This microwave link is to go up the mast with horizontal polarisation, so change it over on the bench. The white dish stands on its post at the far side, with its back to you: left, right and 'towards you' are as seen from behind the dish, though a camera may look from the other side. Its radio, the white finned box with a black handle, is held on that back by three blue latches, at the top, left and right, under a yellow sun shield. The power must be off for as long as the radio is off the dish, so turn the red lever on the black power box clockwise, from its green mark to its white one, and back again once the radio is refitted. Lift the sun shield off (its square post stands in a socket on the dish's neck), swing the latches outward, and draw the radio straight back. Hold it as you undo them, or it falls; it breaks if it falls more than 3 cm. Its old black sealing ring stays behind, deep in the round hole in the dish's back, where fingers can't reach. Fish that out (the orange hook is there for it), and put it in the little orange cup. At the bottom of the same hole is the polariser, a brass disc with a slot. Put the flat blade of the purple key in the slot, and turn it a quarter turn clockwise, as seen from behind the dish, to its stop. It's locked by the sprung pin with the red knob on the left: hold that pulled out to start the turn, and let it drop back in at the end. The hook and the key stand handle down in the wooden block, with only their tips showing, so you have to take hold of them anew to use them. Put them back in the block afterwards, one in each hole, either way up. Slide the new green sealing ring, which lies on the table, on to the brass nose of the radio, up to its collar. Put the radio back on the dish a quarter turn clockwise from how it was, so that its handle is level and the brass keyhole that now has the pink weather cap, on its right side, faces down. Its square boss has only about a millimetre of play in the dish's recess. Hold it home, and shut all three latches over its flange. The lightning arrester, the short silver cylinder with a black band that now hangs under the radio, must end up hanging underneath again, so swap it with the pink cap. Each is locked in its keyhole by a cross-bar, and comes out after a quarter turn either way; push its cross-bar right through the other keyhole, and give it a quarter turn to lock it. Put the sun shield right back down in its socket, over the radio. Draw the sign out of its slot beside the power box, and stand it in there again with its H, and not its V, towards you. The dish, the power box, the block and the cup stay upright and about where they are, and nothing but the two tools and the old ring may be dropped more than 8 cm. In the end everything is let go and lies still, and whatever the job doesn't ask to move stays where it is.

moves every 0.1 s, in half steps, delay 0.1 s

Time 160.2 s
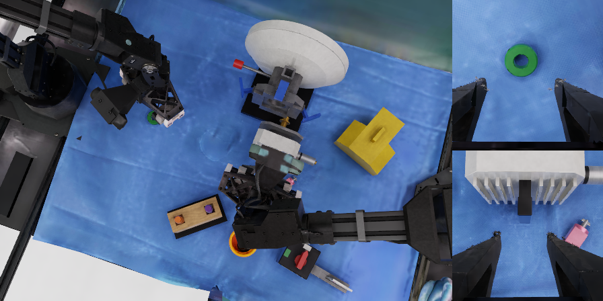C578 R517706282523579557593500463035 L455713316485598486433500574054

hold
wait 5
R505512509 L499520496
R507524517 L497534497
R513532521 L496538495
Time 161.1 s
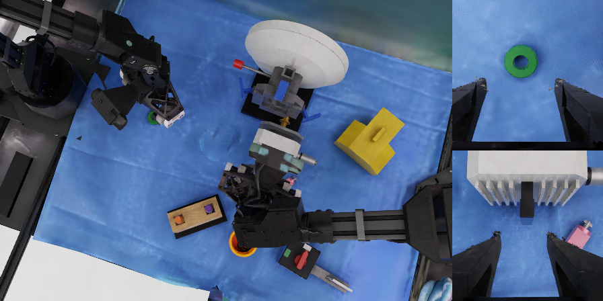C578 R516707283522579557593501463035 L455716316485598487433500574054

R514532519 L496532495
R512526513 L497524497
R510520512 L499520496
R509518510 L497518497
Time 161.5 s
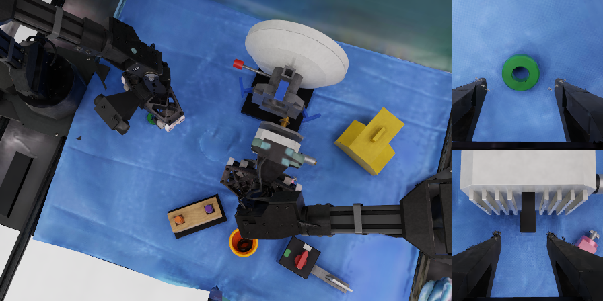C578 R518711285522579557593501463035 L454721315485598487432500574054

R511518509 L497516497
R511518509 L497516497
R512520511 L495518497
R511516507 L497512497
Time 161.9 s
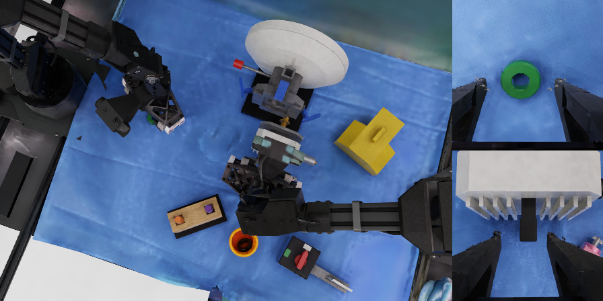C578 R518713287522579557593501463035 L454724315485598487432500574054

R509510503 L497506499
R507506502
R509506501
R508506500
R506506500
